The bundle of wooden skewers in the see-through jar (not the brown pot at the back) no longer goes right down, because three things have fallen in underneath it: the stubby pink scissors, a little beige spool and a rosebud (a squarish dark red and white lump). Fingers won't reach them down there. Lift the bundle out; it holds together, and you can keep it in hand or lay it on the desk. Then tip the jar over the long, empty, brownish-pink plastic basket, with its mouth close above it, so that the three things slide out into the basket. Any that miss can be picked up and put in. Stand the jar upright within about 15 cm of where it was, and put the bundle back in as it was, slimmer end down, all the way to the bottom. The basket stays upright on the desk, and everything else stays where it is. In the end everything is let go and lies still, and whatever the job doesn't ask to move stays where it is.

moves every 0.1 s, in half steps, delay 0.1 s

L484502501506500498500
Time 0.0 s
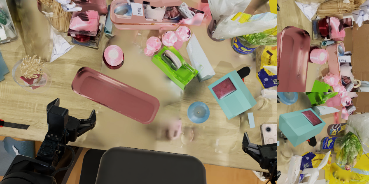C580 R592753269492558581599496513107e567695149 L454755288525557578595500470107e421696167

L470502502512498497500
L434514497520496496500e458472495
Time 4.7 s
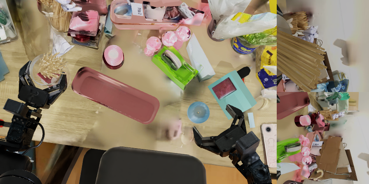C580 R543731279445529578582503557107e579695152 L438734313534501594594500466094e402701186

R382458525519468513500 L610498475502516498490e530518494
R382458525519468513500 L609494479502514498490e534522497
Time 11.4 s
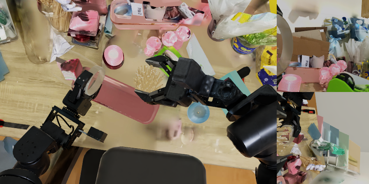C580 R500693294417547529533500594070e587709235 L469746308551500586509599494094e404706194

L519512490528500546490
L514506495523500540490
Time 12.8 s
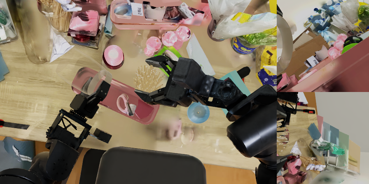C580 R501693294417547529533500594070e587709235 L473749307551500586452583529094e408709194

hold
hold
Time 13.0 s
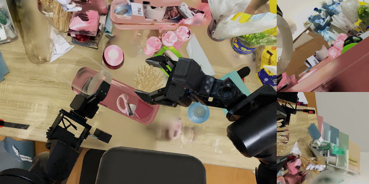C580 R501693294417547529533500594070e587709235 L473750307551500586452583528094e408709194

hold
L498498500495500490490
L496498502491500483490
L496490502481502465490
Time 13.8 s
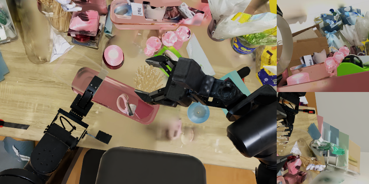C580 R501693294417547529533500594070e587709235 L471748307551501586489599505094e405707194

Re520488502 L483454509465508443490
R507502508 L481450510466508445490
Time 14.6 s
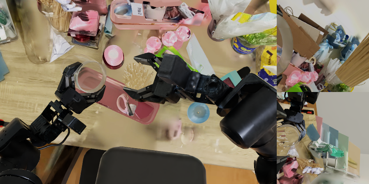C580 R492693296416547528531500595070e585707242 L470734308563502577561561449094e396702197

R401500518502488500490 L521492486456518449490
R403498518502490500490 L519498488458518455490
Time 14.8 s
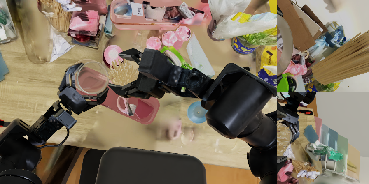C580 R482694298416548525528499596070e580705247 L472733306568502573567539436094e395702198

R409502515500490498490 L515502489461520459490
R431500509500492500490e475470544 L509500493472514470490
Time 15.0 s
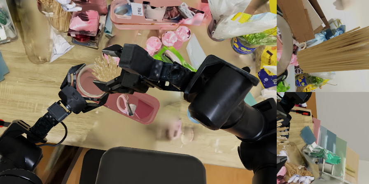C580 R473694300415548523525498597070e574704252 L474733304573501568567517427094e395702200

R452498508e495470535 L506500498480510481490
R485502509 L504498500491506491490
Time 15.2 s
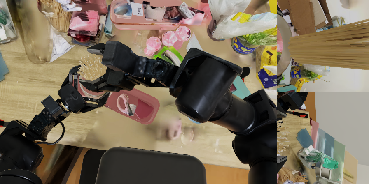C580 R466694300414547520522499597070e571701256 L475734304576501564564503424094e394701201

R496502504 L500496502
L500496502
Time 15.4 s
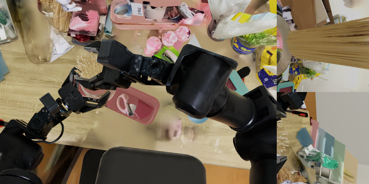C580 R465694301415548521522498597070e572700257 L475734304577501563563500423094e394701202

L500494502
L500494502
L500494502
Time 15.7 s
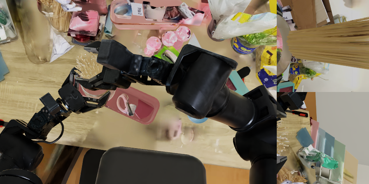C580 R465694301415548520522498597070e572700257 L475734304578501563563500422094e394701202

L500496500
hold
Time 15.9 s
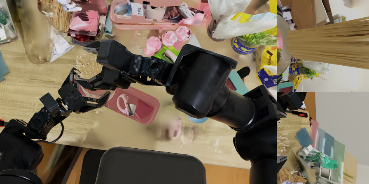C580 R465694301414548520522498597070e572700258 L475734304578500563563500422094e394701202

hold
hold
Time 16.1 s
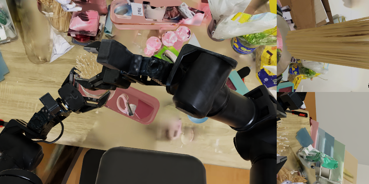C580 R465694301415548521523498597070e572700258 L475734304578500563563500422094e394701202

R502510500
R504522500
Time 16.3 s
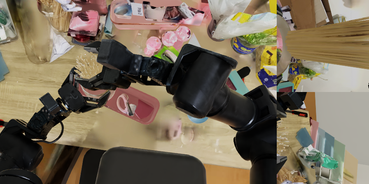C580 R465694301414547521523498597070e572700257 L475734304578500563563500422094e394701202

R506550500
R504572500e540506479
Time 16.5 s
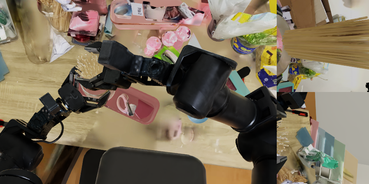C580 R465696301414547521523497597070e574700256 L475734304578500563563500422094e394701202

R504590496e540508473
R506598498
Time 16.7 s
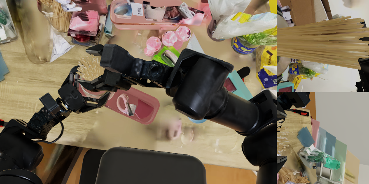C580 R465703302414546521523497597070e577701254 L475733304578500563563500422094e394701202

R504596494
R503592492
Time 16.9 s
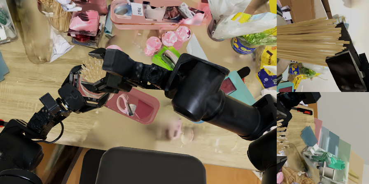C580 R466712302414547521523497597070e580702251 L475733304578500563563500422094e394701202

R502574494
R502560494
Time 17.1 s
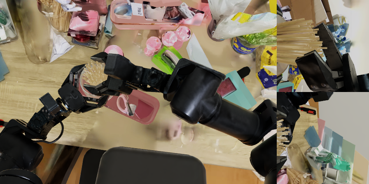C580 R466720302414547521523497597070e582704248 L475733304578500563563500422094e394701202

R500538496
R500524496
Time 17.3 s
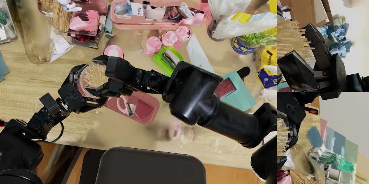C580 R466724302415547521523498597070e582705247 L475733304578500563563500422094e394701202

R500510498
R500504498
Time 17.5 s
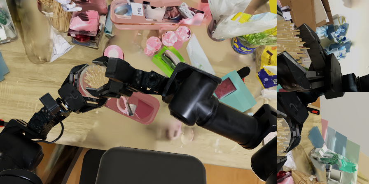C580 R466726302415548521523498597070e582705246 L475733304578500563563500422094e394701202

hold
hold
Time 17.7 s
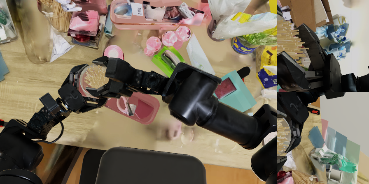C580 R466726302415548521523498597070e582705246 L475733304578500563563500422094e394701202

R502500498500498500525
R502500498500498500525
